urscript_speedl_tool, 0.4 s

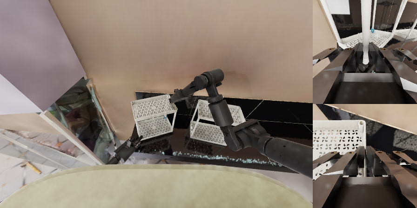R 118 514 542, -17 82 54, 96 0 29, 4. L -121 736 390, 52 26 81, 84 0 -54, 10. Base. Camera 820, 0 71 71, 100 0 0

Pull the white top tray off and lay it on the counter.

speedl(in_tool([0.009, 0.001, -0.016, 0.00, -0.01, 0.00]), a=5) # right
rq_move(255) # right
speedl(in_tool([0.000, 0.001, 0.000, 0.00, 0.00, 0.01]), a=5) # left
rq_move(255) # left
set_base([0.000, 0.000, 0.000])
